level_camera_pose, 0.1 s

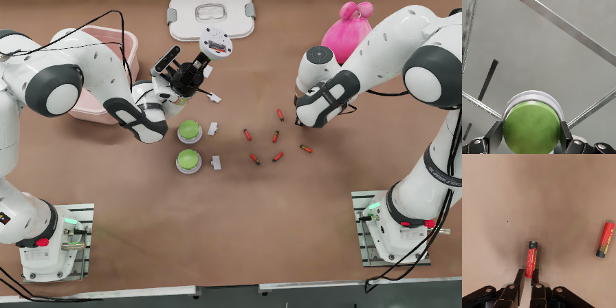R 228 1176 622, 1 100 -1, -32 -1 -95, 10. L -58 783 614, 50 -87 3, -42 -27 -87, 67. Camera 1195, -1 92 39, 100 1 0
R557794405501600499468499405010 L486696404550413503458473413067

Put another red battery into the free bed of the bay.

R555775405497600500468499405000 L486696404550413503458473413027
